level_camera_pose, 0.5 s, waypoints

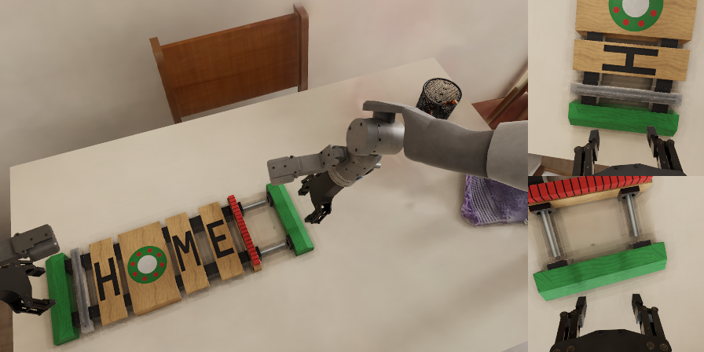R 89 758 399, -35 94 2, -17 -9 98, 55. L -396 726 216, 25 94 21, 51 6 -86, 58. Camera 811, 0 85 53, 100 0 0
R522690350465594502483491598055 L401681304525594521551506414058

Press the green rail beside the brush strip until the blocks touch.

R523691351473596495466496594055 L395684302523596515541504409059
